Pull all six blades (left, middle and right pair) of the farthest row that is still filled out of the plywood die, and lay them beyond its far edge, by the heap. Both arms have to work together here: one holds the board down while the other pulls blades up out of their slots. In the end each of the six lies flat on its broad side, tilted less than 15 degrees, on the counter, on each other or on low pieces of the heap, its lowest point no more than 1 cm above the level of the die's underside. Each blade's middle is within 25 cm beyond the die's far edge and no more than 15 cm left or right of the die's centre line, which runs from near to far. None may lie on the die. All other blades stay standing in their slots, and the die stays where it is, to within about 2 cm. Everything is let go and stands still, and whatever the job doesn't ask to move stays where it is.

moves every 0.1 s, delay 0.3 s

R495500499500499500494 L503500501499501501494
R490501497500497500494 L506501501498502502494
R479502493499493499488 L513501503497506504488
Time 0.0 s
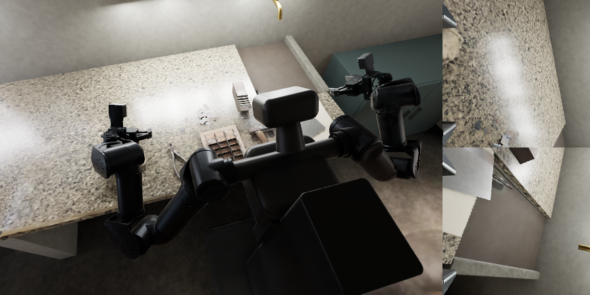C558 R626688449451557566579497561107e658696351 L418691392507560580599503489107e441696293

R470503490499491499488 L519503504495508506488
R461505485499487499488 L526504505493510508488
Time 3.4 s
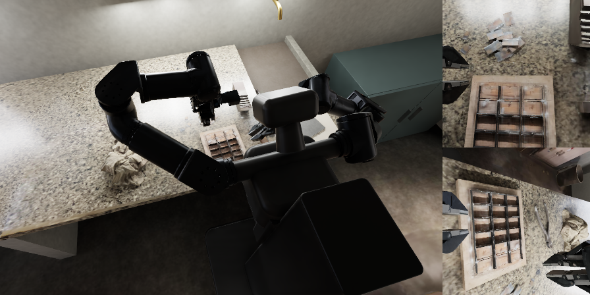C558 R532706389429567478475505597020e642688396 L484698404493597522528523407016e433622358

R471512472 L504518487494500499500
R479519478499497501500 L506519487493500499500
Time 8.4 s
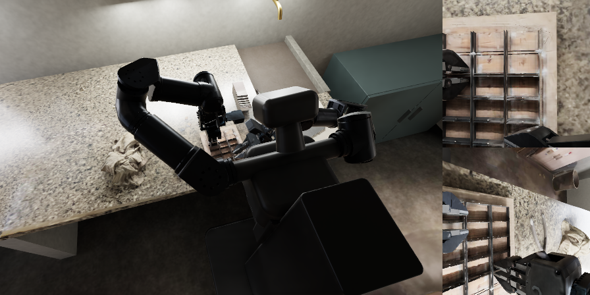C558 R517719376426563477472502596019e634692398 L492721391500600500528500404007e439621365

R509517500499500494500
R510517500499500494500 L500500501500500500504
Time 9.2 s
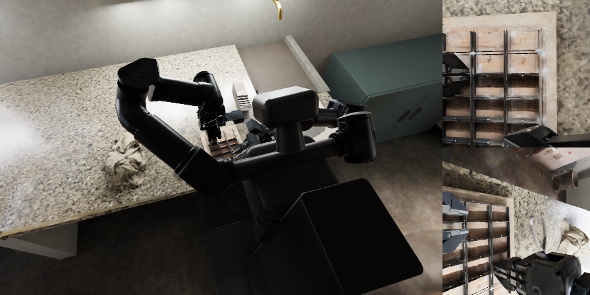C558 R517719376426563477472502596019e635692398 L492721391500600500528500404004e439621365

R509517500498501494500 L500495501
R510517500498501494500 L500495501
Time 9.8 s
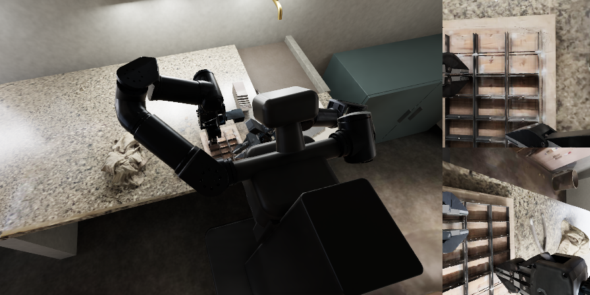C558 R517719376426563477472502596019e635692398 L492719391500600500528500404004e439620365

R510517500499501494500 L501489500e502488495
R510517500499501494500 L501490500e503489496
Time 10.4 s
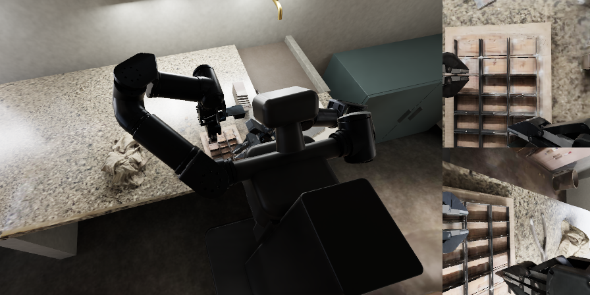C558 R517719376426563477472502596019e635692398 L492714391500600500528500404004e439616362

R510517500499501494500
R510517500499501494500
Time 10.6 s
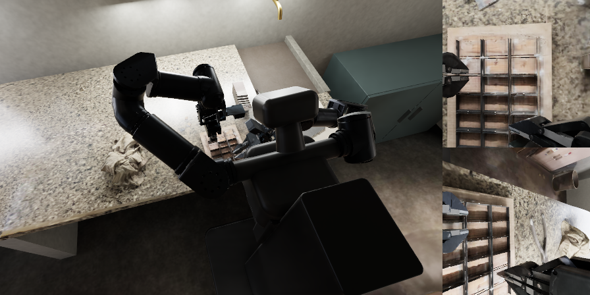C558 R517719376426563477472502596019e635692398 L492713391500600500528500404004e439615362

R510517500499501494500
R510517500498501494500
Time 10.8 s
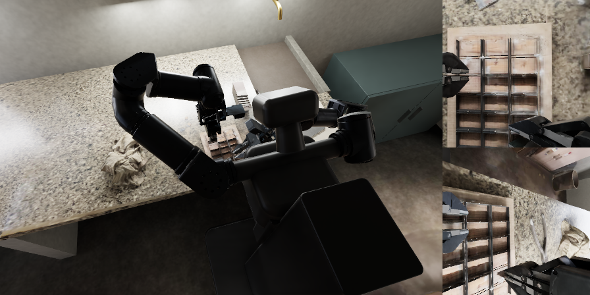C558 R517719376426563477472502596019e634692398 L492713391500600500528500404004e439615362

R510517500498500494500
R510517500499500494500 L497499506
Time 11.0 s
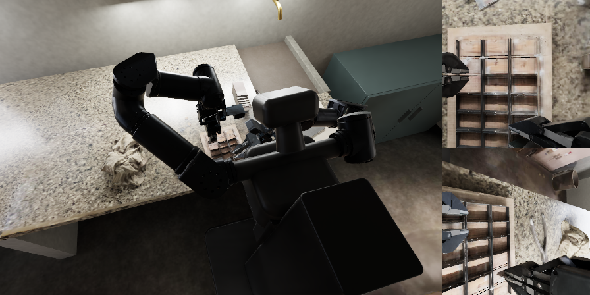C558 R517719376426563477472502596019e634692398 L492713391500600500528500404004e439615362

R510517501499501494500 L494498511
R510517500499501494500 L487498523505500501500
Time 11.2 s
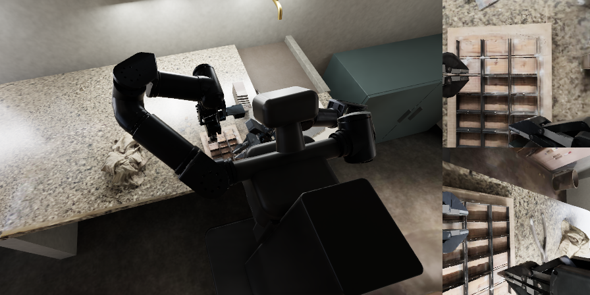C558 R517719376426563477472502596019e634692398 L492713391500600500528500404004e439615362

R510517500499501494500 L481498532510500503500
R510517500499501494500 L476499537513499504500
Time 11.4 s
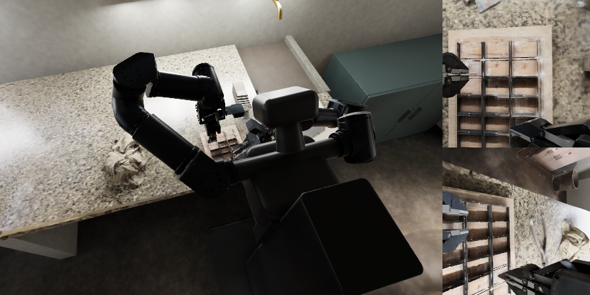C558 R517719376426563477472502596019e634692398 L491713393500600500528500404004e439615362

R510517500499501494500 L474500541515499505500
R510517500499500494500 L473501542516499505500
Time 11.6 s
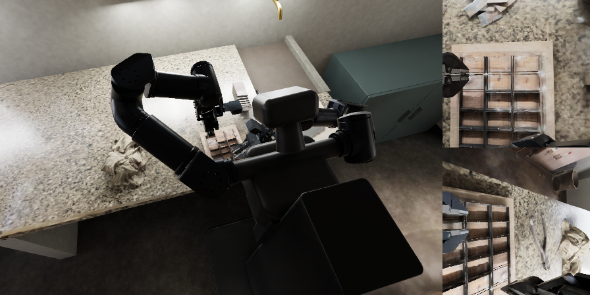C558 R517719376426563477472502596019e634692398 L488712399498600506527506404004e438616361

R510517500498500494500 L474503541515500504500
R510517500498501494500 L473505540515499504500e490518498
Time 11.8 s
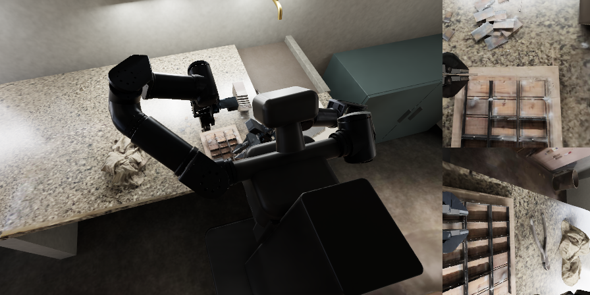C558 R517719376426563477472502596019e634692398 L483711408495598517527517405004e437616360

R510517501499501494500 L473506540515499505500e490521500
R510517500499501494500 L478513534513499504500
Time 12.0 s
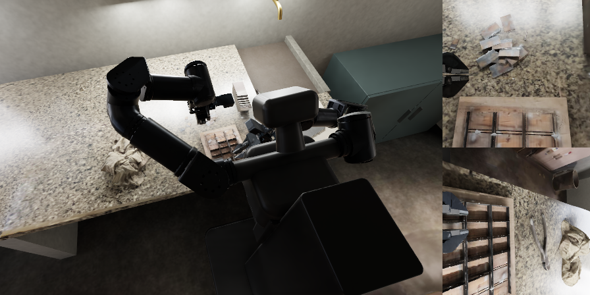C558 R517719376426563477472502596019e634692398 L478711417492595529526530408004e435618359

R510517500499501494500 L481518531512500503500
R510517500499500494500 L485523520508500503500
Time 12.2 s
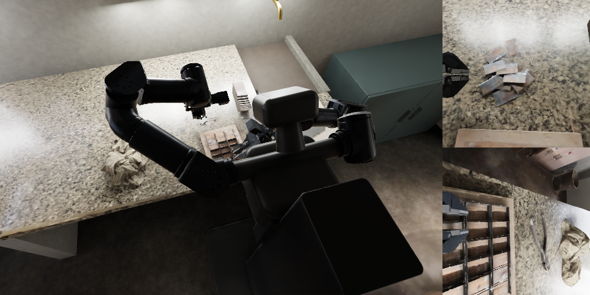C558 R517719376426563477472502596019e634692398 L472711427488591540525542413004e433621358

R510517500499500494500 L489524511505499502500
R510517500499501494500 L495518505501500501514
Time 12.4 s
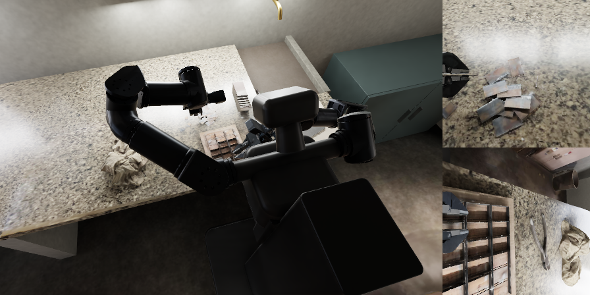C558 R517719376426563477472502596019e634692398 L468713435486585550524552418004e432625359

R510517500498501494500 L498512501499500500512
R510517500498501495500 L500505501500500500509e498507501
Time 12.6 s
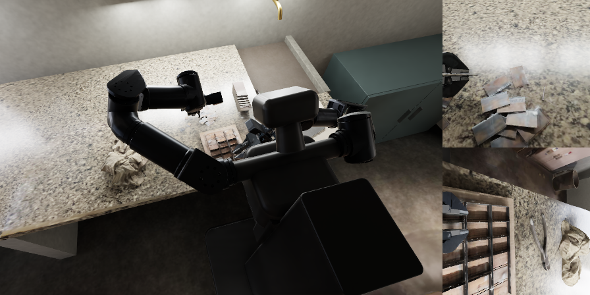C558 R517719376426563477472502596019e634692398 L465716439484582555523558422004e432628360

R510517500499500495500 L500503500e498506500
R510517500499500494500 L502502499
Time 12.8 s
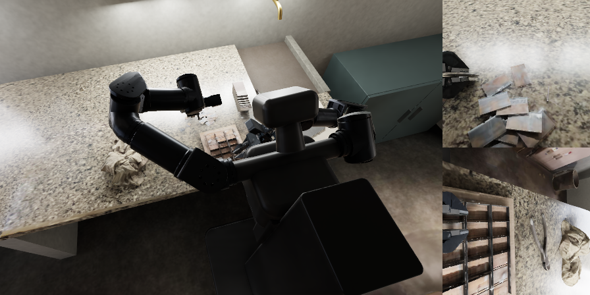C558 R517719376426563477472502596019e634692398 L464719440483581556523558422010e432630361

R510517500499501494500 L501502499
R509517500498501494500 L501502499
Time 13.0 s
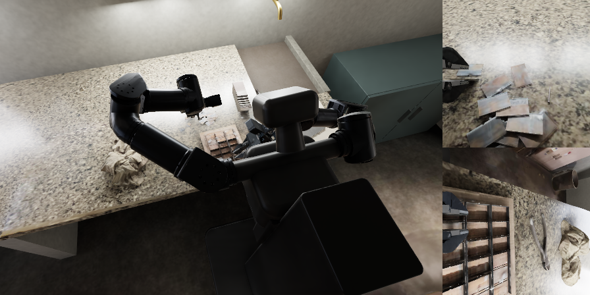C558 R517719376426563477472502596019e635692398 L463720440483581556523558422015e432631361

R510517500498501494500 L501502499
R510517500499501494500 L501502499
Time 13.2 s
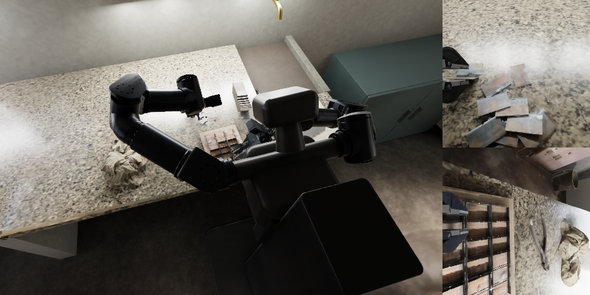C558 R517719376426563477472502596019e635692398 L464720440483581556523558422015e432631361

R510517500499501494500 L501502499
R510517500499500494500 L501502499
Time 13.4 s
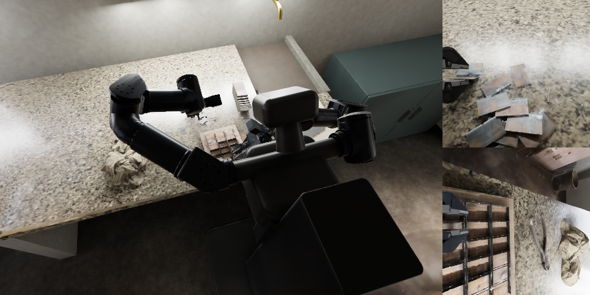C558 R517719376426563477472502596019e635692398 L464720440483581556523558422015e432631361

R510517500499500494500
R510517500499501494500
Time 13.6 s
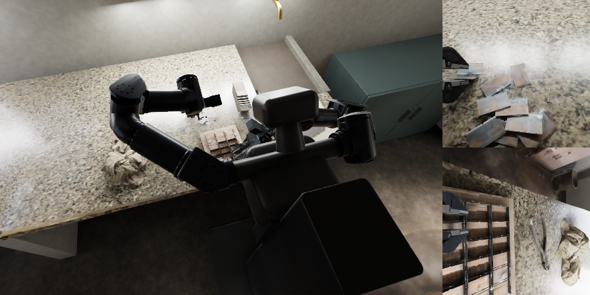C558 R517719376426563477472502596019e635692398 L464720440483581556523558422015e432632361

R510517500498501494500
R510517500498501494500
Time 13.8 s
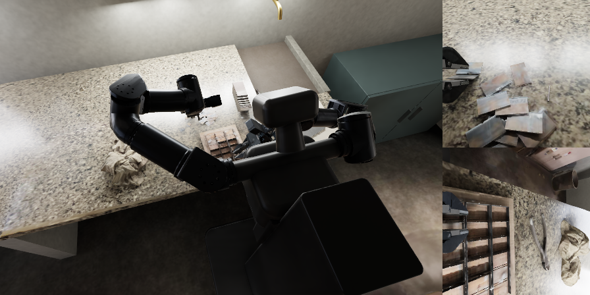C558 R517719376426563477472502596019e635692398 L464720440483581556523558422015e432632361

R510517500499501494500
R510517500499500494500
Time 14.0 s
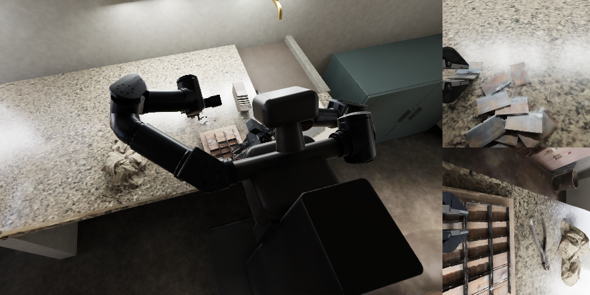C558 R517719376426563477472502596019e635692398 L464720440483581556523558422015e432632361

R510517500499500494500
R510517500499501494500 L503495497
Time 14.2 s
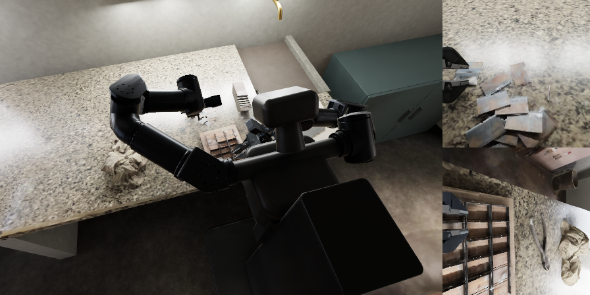C558 R517719376426563477472502596019e635692398 L464720440483581556523558422015e432632361

R510517500498501494500 L505491494
R510517500498500494500 L512482488496500498500
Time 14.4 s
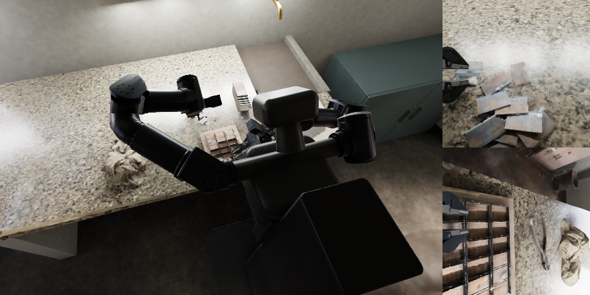C558 R517719376426563477472502596019e635692398 L464720440483581556523558422015e432632361

R510517500499500494500 L517476481491500497500
R509517500499501494500 L525480476489501497500
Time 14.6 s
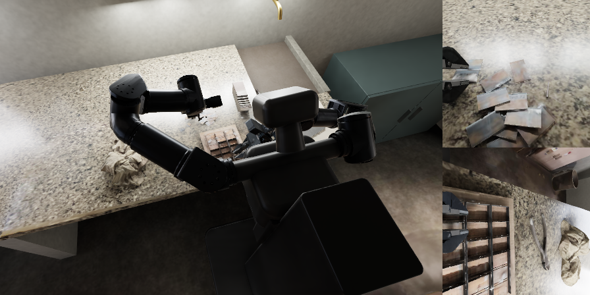C558 R517719376426563477472502596019e635692398 L465720438483582555523557421015e432631361

R509517500499501494500 L531488470488501496500
R510517500499501494500 L534495465486500495500
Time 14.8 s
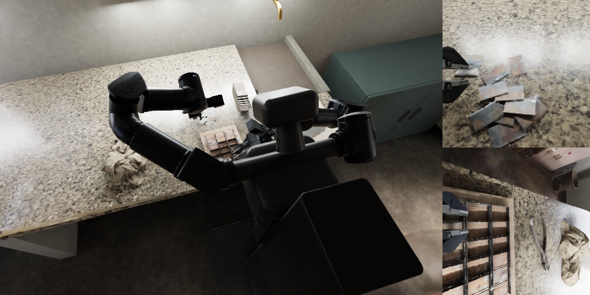C558 R517719376426563477472502596019e635692398 L467717434485585550524552418015e432629360

R510517500499501494500 L534496465486500496500
R510517500499500494500 L535497466486501496500
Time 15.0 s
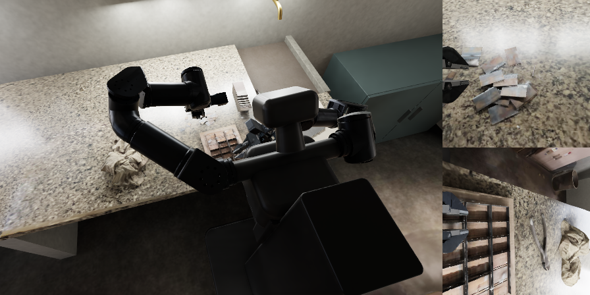C558 R517719376426563477472502596019e635692398 L473714428487590542525544414015e433626361

R510517500498500494500 L534498466486501495500
R510517500498501494500 L533498466486500495500
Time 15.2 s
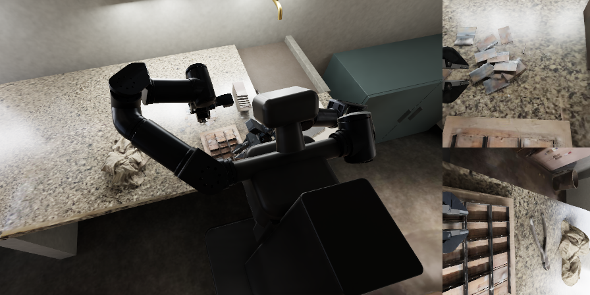C558 R517719376426563477472502596019e635692398 L480714420490594531527533410015e436624363

R510517500498501494500 L532499466486500496500
R510517500499501494500 L528502471490501497500
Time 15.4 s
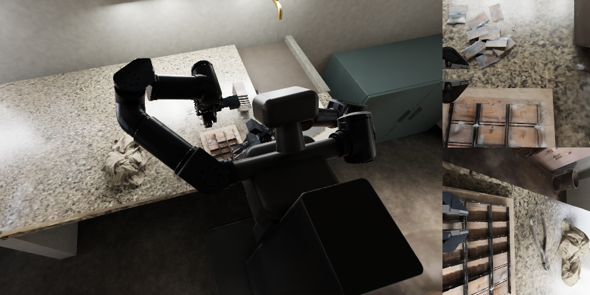C558 R517719376426563477472502596019e635692398 L487714412494598521528522406015e438623366

R510517500499501494500 L525505475493501498500
R510517500499500494500 L516512484496500499500e512496509
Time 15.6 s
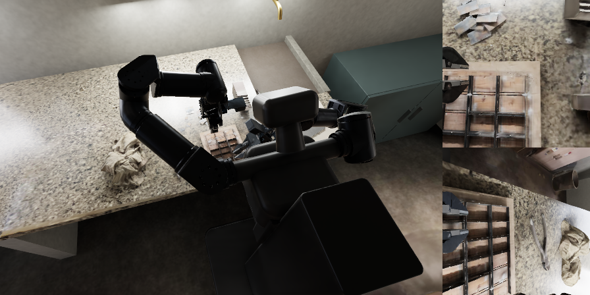C558 R517719376426563477472502596019e635692398 L494714404497600510529510405015e441622368

R510517500499500494500 L507517493e508500507
R510517500498501494500 L499515497
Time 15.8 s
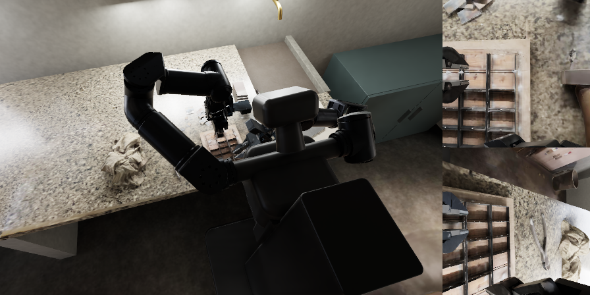C558 R517719376426563477472502596019e635692398 L500714398499600503528503404015e444622371

R510517500498501494500 L499511498
R510517500499501494500 L499507500500500500494
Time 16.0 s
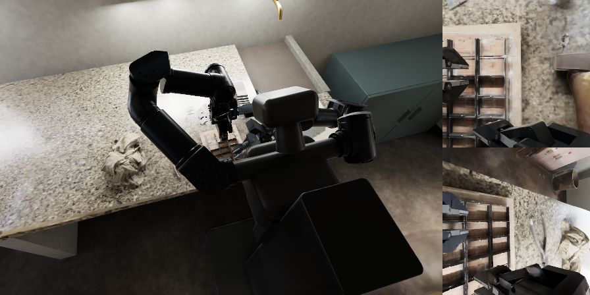C558 R517719376426563477472502596019e635692398 L503717395500600501528501404015e446622373

R510517500499501494500 L499505500500500500494
R510517500499500494500 L499503500500500500495
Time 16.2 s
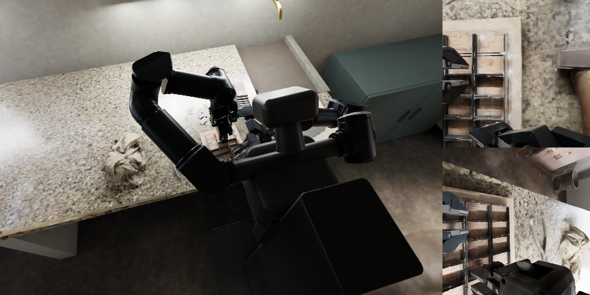C558 R517719376426563477472502596019e635692398 L503720394500600501528501404015e447622374

R510517500498500494500 Le502496500
R510517500498501494500 Le502496500
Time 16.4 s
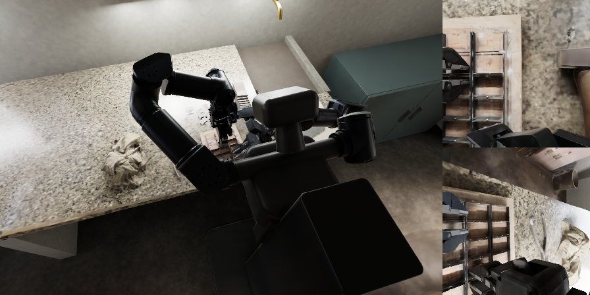C558 R517719376426563477472502596019e635692398 L503721394500600501528501404012e447623374

R510517500499501494500
R510517500499501494500
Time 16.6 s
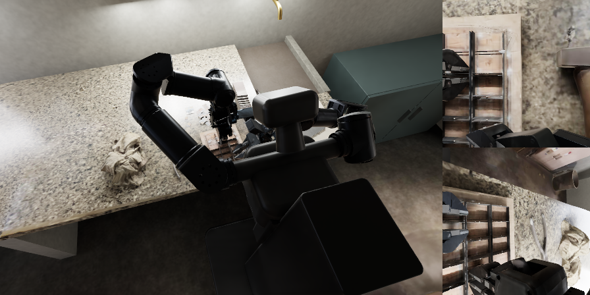C558 R517719376426563477472502596019e634692398 L503721394500600501528500404009e447623374

R510517500499500494500
R510517500499500494500
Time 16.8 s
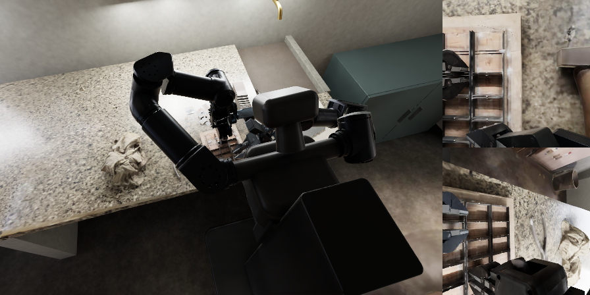C558 R517719376426563477472502596019e634692398 L503721394500600500528500404008e447622374

R510517500499501494500
R510517500498501494500 L499501501500500501495
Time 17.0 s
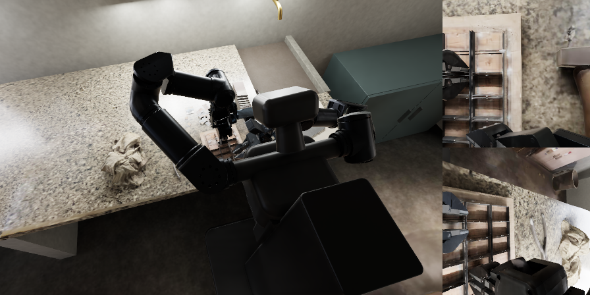C558 R517719376426563477472502596019e634692398 L503721394500600500528500404008e447622374

R510517500498501494500 L499501501500500501495
R510517500499501494500 L499501500500500500495
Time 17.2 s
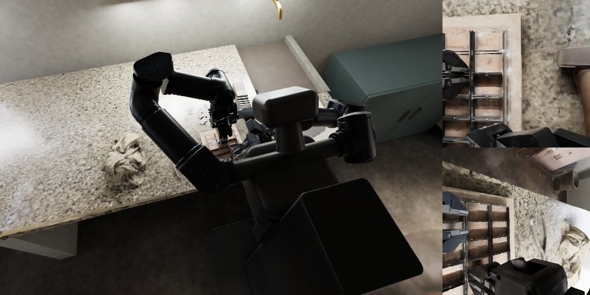C558 R517719376426563477472502596019e634692398 L503721394500600500528500404008e447622374

R510517500499500494500 L499501500500500500495
R510517500499500494500
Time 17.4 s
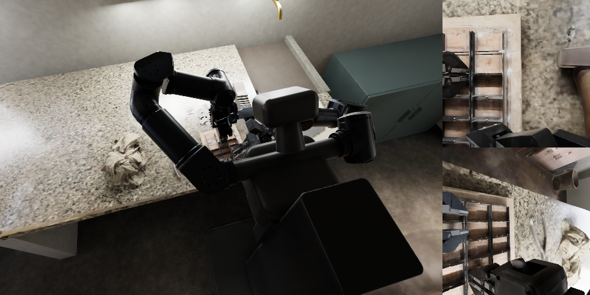C558 R517719376426563477472502596019e634692398 L503721394500600501528501404005e447622374

R510517500499501494500 L499501500500500500504
R510517500498501494500 L499500500
